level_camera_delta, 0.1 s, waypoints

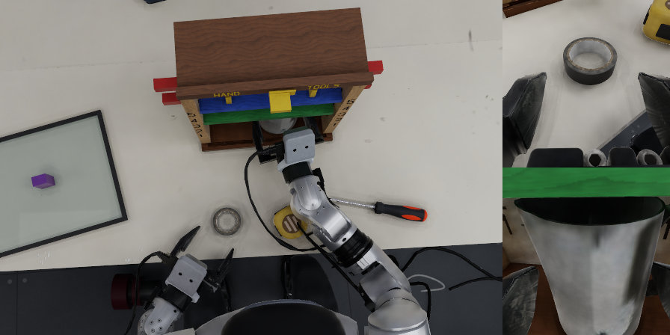R 50 762 231, -26 11 96, 96 2 26, 83. L -69 802 2, 49 34 80, 86 0 -52, 69. Camera 831, 0 99 17, 100 0 0

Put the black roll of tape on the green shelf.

R510500465498499497501 L519514529499501500501
